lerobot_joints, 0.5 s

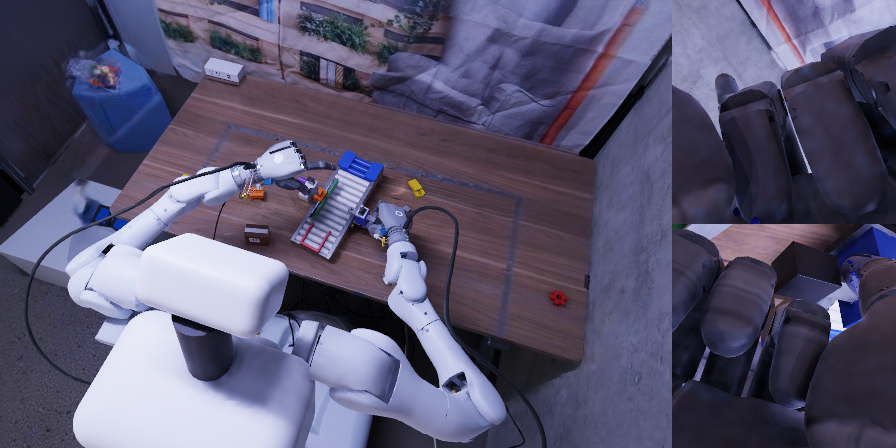R joints -57 -56 -32 -128 -23 -29 8, 515 -103 92, 21 42 -88, -97 21 -13, 13, tips -45 -153 236, -44 -174 237, -19 -136 143, 4 -133 146, 21 -137 140. L joints 54 46 15 -112 58 -30 18, 496 43 255, 59 -45 -67, 53 -40 74, 71, tips -91 124 217, -91 210 217, -35 142 113, -14 142 110, 7 145 107. Camera -170 -242 1221, 48 18 -86, 34 -94 0
{"right_j1.pos": -56.7, "right_j2.pos": -55.6, "right_j3.pos": -31.6, "right_j4.pos": -127.5, "right_j5.pos": -23.3, "right_j6.pos": -29.0, "right_j7.pos": 8.4, "right_grip.pos": 13, "right_thumb_x.pos": -45.4, "right_thumb_y.pos": -153.4, "right_thumb_z.pos": 235.5, "right_index_x.pos": -43.9, "right_index_y.pos": -174.1, "right_index_z.pos": 236.6, "right_middle_x.pos": -18.9, "right_middle_y.pos": -135.5, "right_middle_z.pos": 143.5, "right_ring_x.pos": 4.3, "right_ring_y.pos": -132.6, "right_ring_z.pos": 146.3, "right_little_x.pos": 21.1, "right_little_y.pos": -136.9, "right_little_z.pos": 139.7, "left_j1.pos": 53.9, "left_j2.pos": 46.4, "left_j3.pos": 14.8, "left_j4.pos": -111.6, "left_j5.pos": 58.0, "left_j6.pos": -30.2, "left_j7.pos": 17.8, "left_grip.pos": 75, "left_thumb_x.pos": -91.1, "left_thumb_y.pos": 124.5, "left_thumb_z.pos": 216.9, "left_index_x.pos": -91.2, "left_index_y.pos": 210.0, "left_index_z.pos": 216.6, "left_middle_x.pos": -35.1, "left_middle_y.pos": 141.8, "left_middle_z.pos": 113.4, "left_ring_x.pos": -13.9, "left_ring_y.pos": 141.7, "left_ring_z.pos": 109.6, "left_little_x.pos": 7.1, "left_little_y.pos": 145.1, "left_little_z.pos": 107.1}

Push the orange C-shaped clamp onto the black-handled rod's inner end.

{"right_j1.pos": -56.7, "right_j2.pos": -55.6, "right_j3.pos": -31.6, "right_j4.pos": -127.5, "right_j5.pos": -23.3, "right_j6.pos": -29.0, "right_j7.pos": 8.4, "right_grip.pos": 0, "right_thumb_x.pos": -45.5, "right_thumb_y.pos": -153.1, "right_thumb_z.pos": 235.7, "right_index_x.pos": -43.8, "right_index_y.pos": -173.8, "right_index_z.pos": 236.5, "right_middle_x.pos": -18.9, "right_middle_y.pos": -135.4, "right_middle_z.pos": 143.7, "right_ring_x.pos": 4.3, "right_ring_y.pos": -132.6, "right_ring_z.pos": 146.3, "right_little_x.pos": 21.1, "right_little_y.pos": -136.9, "right_little_z.pos": 139.7, "left_j1.pos": 53.7, "left_j2.pos": 57.0, "left_j3.pos": 8.2, "left_j4.pos": -117.4, "left_j5.pos": 67.0, "left_j6.pos": -33.5, "left_j7.pos": 18.4, "left_grip.pos": 79, "left_thumb_x.pos": -90.8, "left_thumb_y.pos": 125.3, "left_thumb_z.pos": 217.0, "left_index_x.pos": -91.2, "left_index_y.pos": 210.0, "left_index_z.pos": 216.6, "left_middle_x.pos": -35.1, "left_middle_y.pos": 141.7, "left_middle_z.pos": 113.6, "left_ring_x.pos": -13.9, "left_ring_y.pos": 141.7, "left_ring_z.pos": 109.6, "left_little_x.pos": 7.1, "left_little_y.pos": 145.0, "left_little_z.pos": 107.1}
